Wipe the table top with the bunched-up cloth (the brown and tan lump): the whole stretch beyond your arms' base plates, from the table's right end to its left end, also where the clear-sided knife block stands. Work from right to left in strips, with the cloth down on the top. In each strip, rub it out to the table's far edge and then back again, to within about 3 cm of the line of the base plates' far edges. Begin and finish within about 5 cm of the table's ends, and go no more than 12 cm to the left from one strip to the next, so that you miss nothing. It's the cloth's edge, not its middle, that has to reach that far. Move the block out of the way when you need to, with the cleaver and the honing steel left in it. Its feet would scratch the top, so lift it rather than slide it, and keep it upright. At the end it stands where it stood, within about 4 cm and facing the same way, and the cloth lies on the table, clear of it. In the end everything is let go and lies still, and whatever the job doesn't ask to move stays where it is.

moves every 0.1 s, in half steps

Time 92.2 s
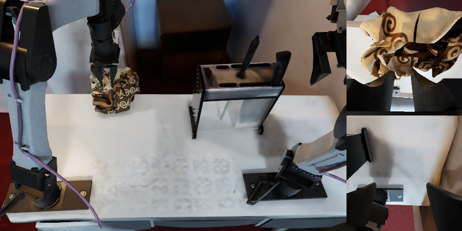C556 R602613356497594533600501505087 L453644379495600494600506505027

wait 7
L502500470504502499490
L503500440507502497490
L503498440
L503496424
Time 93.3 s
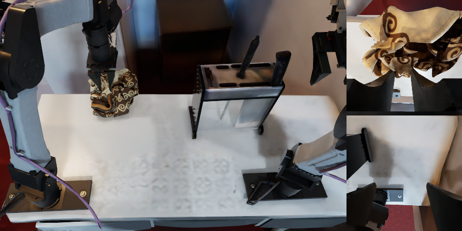C556 R602613356497594533600501505087 L452644374496600500600504504026

L508496414
L510494400
L513494399
L511492398
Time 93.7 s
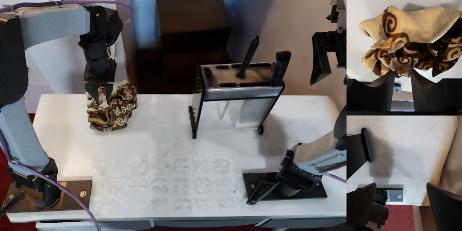C556 R602613356497594533600501505087 L452644360495600498600505503026

L512492403
L512490405
L511492407
L511492409
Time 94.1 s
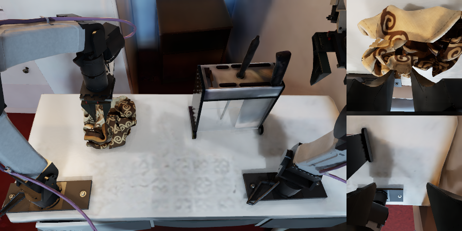C556 R602613356497594533600501505087 L453644345494600497600506502026

L511492409501496496490
L511492407501496494490
L509492408501494494490
L490492414501494496490
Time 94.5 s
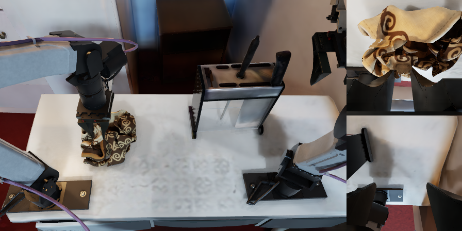C556 R602613356497594533600501505087 L453644332494600499600506501026

L472492417499492496490
L463494424499494496490
L447494450501496494490
L433494472501498494490
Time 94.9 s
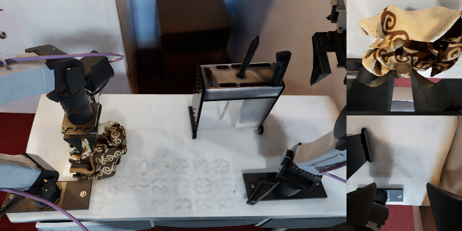C556 R602613356497594533600501505087 L446643323495600500600505506026

L420496478
L429498504496508497490
L439498530496512497490
L449500543496516497490
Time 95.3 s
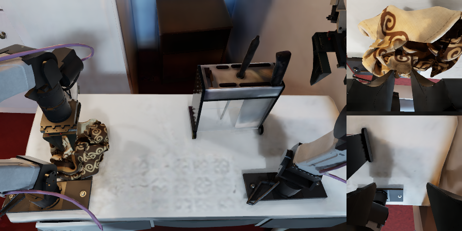C556 R602613356497594533600501505087 L435644324496600497599504511026

L468496564500516498490
L478494586504516501490
L486492595508512503490
L489490604512510502490
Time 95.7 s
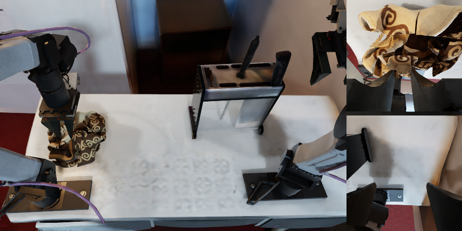C556 R602613356497594533600501505087 L432644335496600492600504506026

L493488604512506500490
L495486604510504499490
L497486605510504499490
L497486605510504497490
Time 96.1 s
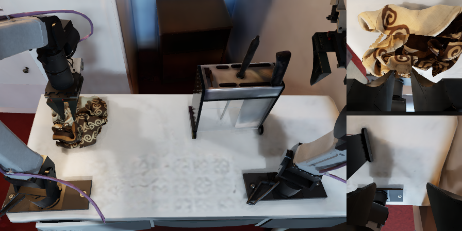C556 R602613356497594533600501505087 L431644349495600493600505505026

L498486601510504497490
L498486601510502497490
L500488601508502497490
L498490597508502497490
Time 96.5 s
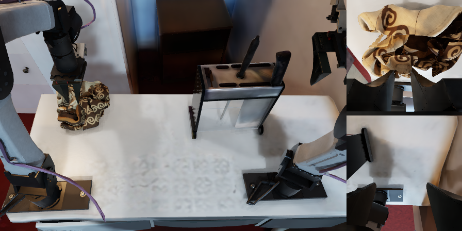C556 R602613356497594533600501505087 L430644364496600495600505504026

L498490597507502497490
L498490597507502497490
L498492599506502499490
L501492538506502499490
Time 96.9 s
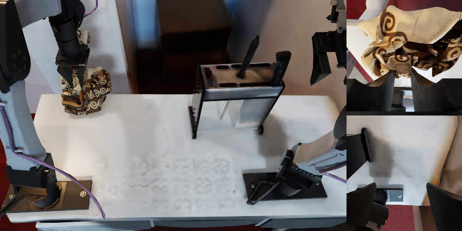C556 R602613356497594533600501505087 L430644378496600495600505504026

L501492478506500499490
L503492436
L503490440
L506492430
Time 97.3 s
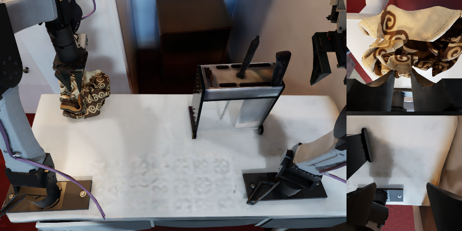C556 R602613356497594533600501505087 L429644372496600499600504504026

L507492422
L509490408
L510490404
L511490407
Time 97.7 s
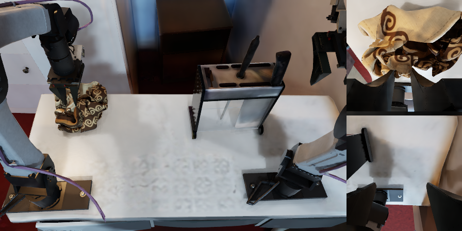C556 R602613356497594533600501505087 L429644358495600497600505504026

L513490411
L513490411
L513490411
L513490413
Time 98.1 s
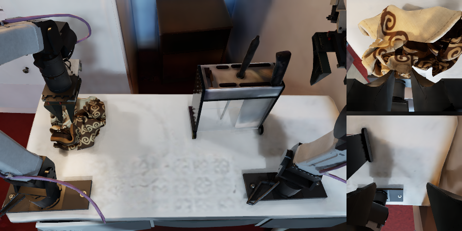C556 R602613356497594533600501505087 L430644344495600497600505503025

L512490415
L511492411
L511492413
L491494420503498496490
